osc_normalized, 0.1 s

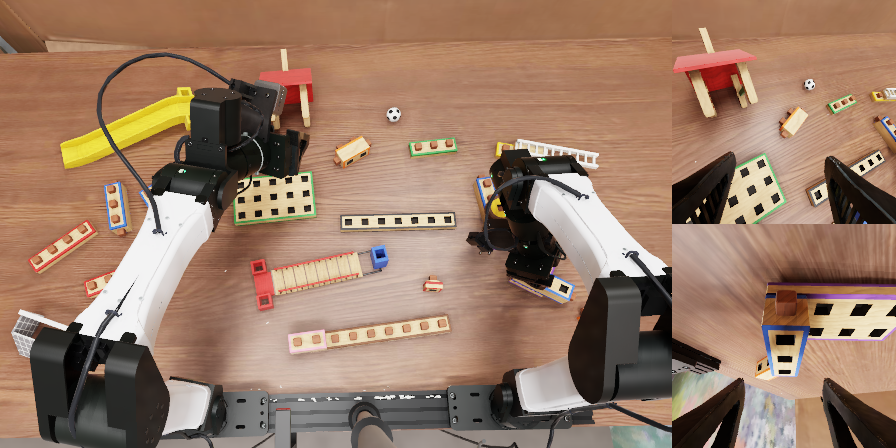R 214 -317 96, -26 -44 -86, 88 -48 -1, 53. L 420 106 202, 62 -46 -63, -40 -88 25, 65. Camera 27 32 872, 34 0 -94, -2 -100 -1

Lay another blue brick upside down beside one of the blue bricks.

[-0.001, -0.003, -0.003, 0.000, 0.000, 0.000, -0.19, -0.012, 0.170, -0.061, 0.033, 0.029, 0.159, -0.43]
